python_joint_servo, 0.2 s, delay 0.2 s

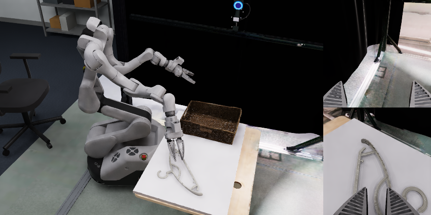R joints -30 11 48 -97 -1 -70 -47, 380 -631 87, 19 -60 -78, -95 -32 1, 34. L joints 67 0 0 -123 0 67 1, 520 224 127, 86 0 -52, 0 -100 0, 118. Base. Camera 304 -1860 1272, -1 83 -56, 100 2 0
right.servo_j([-0.531, 0.195, 0.841, -1.693, -0.015, -1.213, -0.827])
right.gripper.move(0.034)
left.servo_j([1.165, -0.007, 0.007, -2.138, -0.005, 1.168, 0.014])
left.gripper.move(0.118)
base.move(0.000, 0.000, 0.000)

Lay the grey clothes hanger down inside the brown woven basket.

right.servo_j([-0.495, 0.168, 0.893, -1.605, -0.066, -1.193, -0.764])
